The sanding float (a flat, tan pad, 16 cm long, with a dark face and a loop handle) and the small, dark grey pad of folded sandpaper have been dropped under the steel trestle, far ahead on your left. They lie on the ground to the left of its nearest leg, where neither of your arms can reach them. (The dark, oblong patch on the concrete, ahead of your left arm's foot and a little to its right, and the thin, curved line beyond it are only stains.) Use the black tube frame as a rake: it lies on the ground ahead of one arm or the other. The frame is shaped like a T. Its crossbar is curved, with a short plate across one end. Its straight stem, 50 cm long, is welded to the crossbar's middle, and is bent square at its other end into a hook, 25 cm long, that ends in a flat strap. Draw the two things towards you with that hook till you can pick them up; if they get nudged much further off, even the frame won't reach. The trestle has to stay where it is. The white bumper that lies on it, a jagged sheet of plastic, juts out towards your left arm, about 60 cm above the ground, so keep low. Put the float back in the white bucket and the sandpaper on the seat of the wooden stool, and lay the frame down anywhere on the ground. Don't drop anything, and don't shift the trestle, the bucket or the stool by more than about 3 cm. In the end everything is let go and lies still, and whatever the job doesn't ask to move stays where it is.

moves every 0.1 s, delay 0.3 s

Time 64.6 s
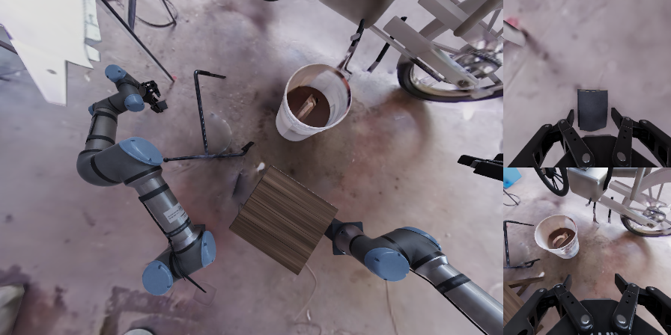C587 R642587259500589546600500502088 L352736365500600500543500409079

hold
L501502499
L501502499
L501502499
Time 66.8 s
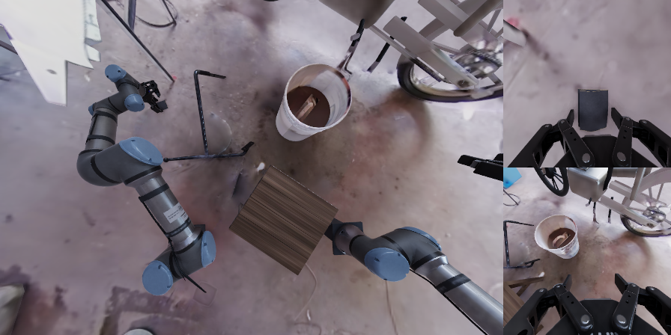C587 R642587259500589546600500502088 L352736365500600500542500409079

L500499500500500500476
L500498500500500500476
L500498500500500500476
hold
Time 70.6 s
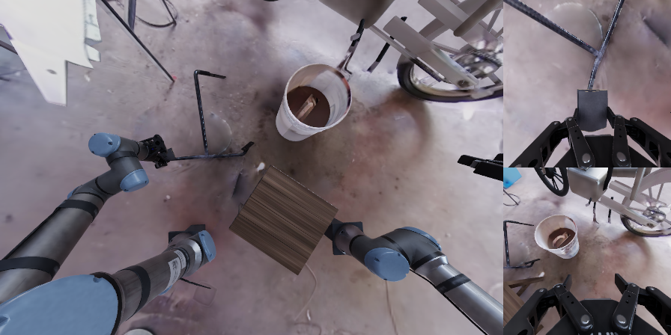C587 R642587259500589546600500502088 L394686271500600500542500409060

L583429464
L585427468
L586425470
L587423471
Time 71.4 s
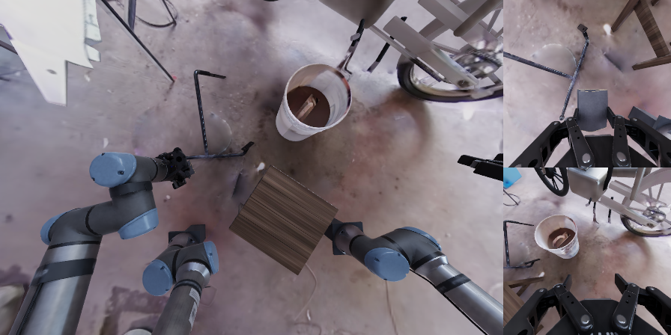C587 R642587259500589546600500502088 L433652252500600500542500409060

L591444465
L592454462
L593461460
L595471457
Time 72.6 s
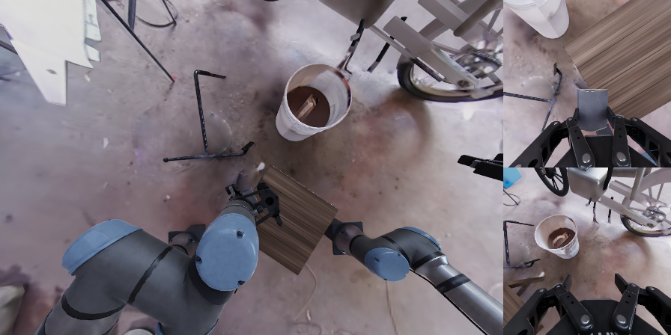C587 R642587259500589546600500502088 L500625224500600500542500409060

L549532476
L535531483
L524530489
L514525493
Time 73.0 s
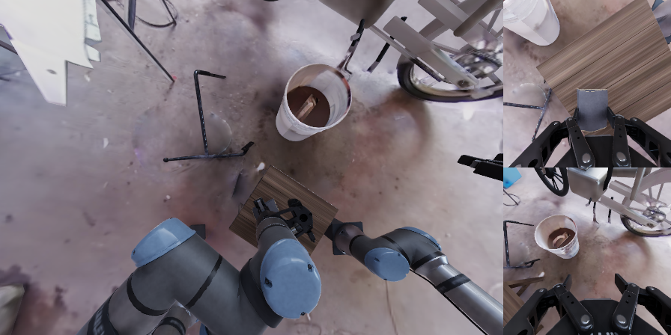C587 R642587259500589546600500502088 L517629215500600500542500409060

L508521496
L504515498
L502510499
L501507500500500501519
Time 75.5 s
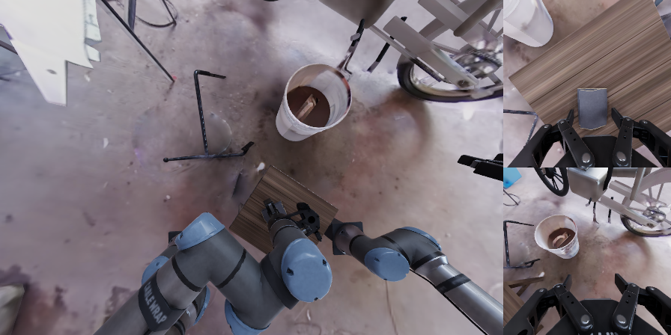C587 R642587259500589546600500502088 L523636212500600500542500409085

L423460517
L408466517
L402474516
L400478515
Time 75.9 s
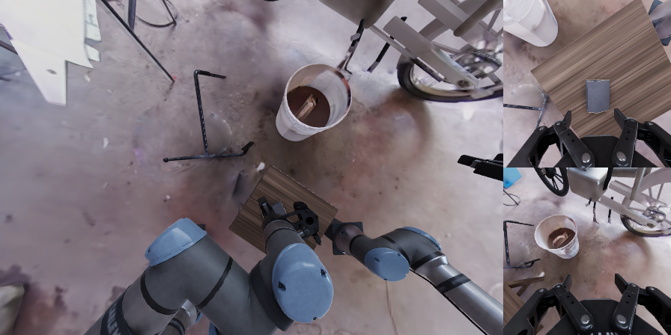C587 R642587259500589546600500502088 L514625216500600500542500409088

L408482513
L416484511
L430487509
L441490508
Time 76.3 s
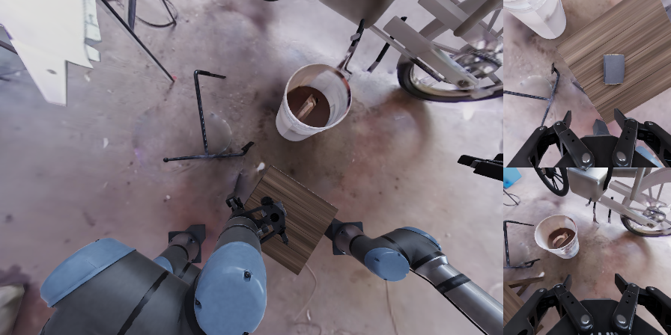C587 R642587259500589546600500502088 L490618220500600500542500409088

L456493506
L467495504
L479497502
L488499501
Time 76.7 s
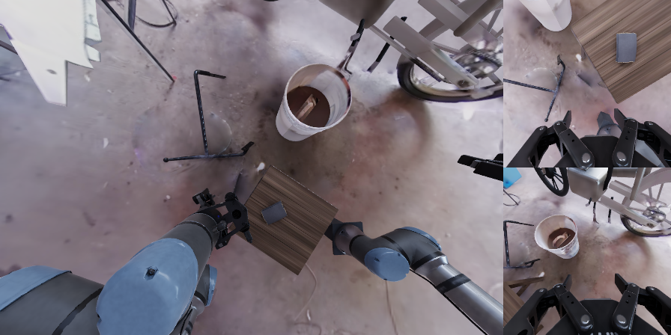C587 R642587259500589546600500502088 L474615223500600500542500409088

L494500500
L497500500
hold
hold
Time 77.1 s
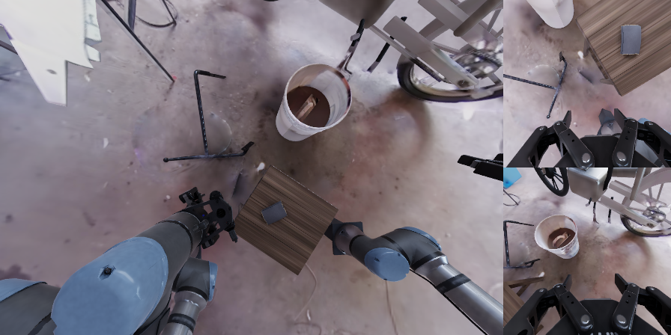C587 R642587259500589546600500502088 L469614224500600500542500409088

hold
hold
hold
hold
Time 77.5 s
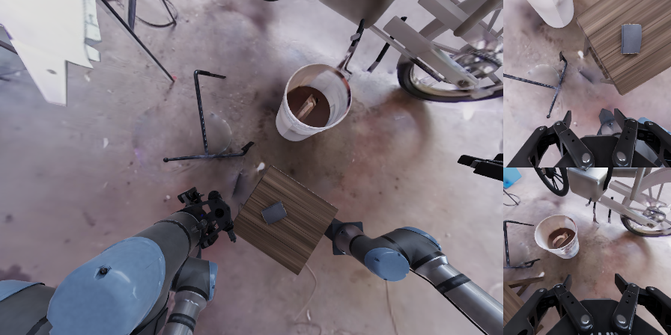C587 R642587259500589546600500502088 L468614224500600500542500409088

hold
hold
hold
hold
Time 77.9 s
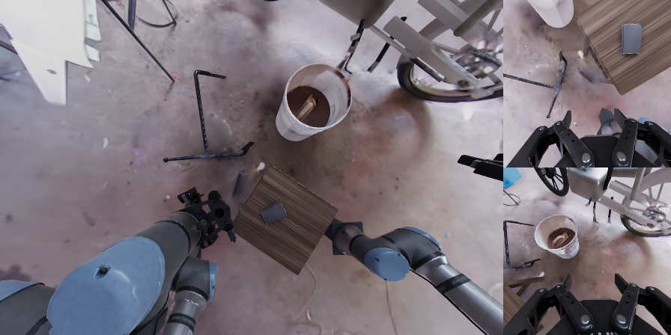C587 R642587259500589546600500502088 L468614224500600500542500409088

hold
hold
hold
hold
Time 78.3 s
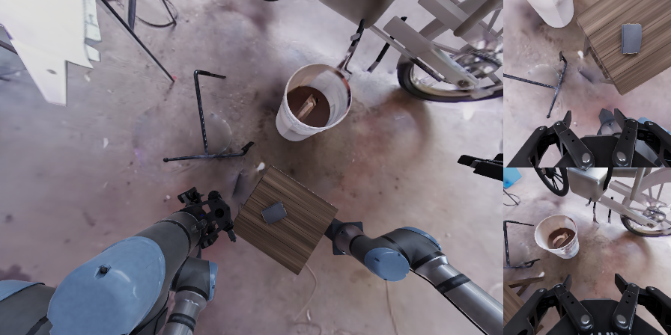C587 R642587259500589546600500502088 L468614223500600500542500409088

done
